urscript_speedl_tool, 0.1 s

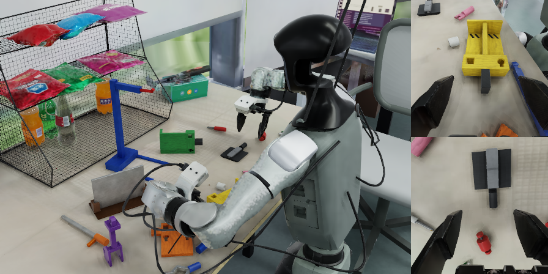R 137 652 1202, -19 95 -25, -78 1 62, 67. L 8 668 869, 64 55 53, 65 -2 -76, 82. Camera 710, 0 49 87, 100 0 0

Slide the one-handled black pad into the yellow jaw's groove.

speedl(in_tool([0.017, 0.028, 0.011, 0.05, -0.05, -0.12]), a=5) # right
rq_move(49) # right
speedl(in_tool([0.001, 0.002, -0.007, 0.02, -0.02, 0.02]), a=5) # left
rq_move(0) # left
